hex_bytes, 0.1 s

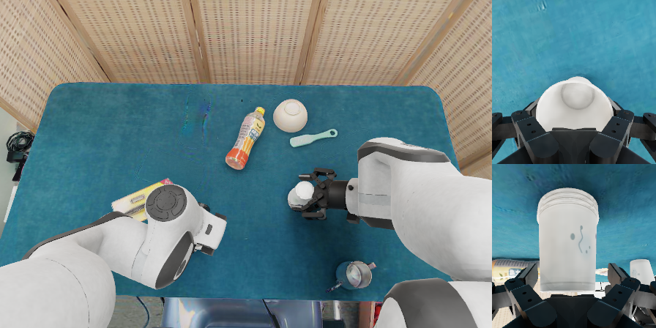R 137 792 249, -76 60 25, -32 -1 -95, 85. L -140 808 132, 0 100 -1, -34 -1 -94, 69. Camera 867, -1 92 39, 100 1 0

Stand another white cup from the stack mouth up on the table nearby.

7FA7FC8018008008000008008008008008008002F7
